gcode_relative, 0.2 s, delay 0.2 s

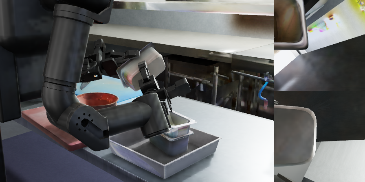R 382 -87 253, 56 72 41, 56 4 -83, 72. L 371 -48 302, 57 -78 27, -59 -16 79, 12. Camera -495 -894 533, 69 67 -29, 70 -72 0

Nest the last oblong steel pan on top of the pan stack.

T1 G91 G1 X-0.3 Y-1.5 Z0.2 A-0.4 B-0.1 C0.3 S104.5
T2 G91 G1 X0.5 Y0.7 Z0.8 A0.0 B0.0 C0.0 S0.0
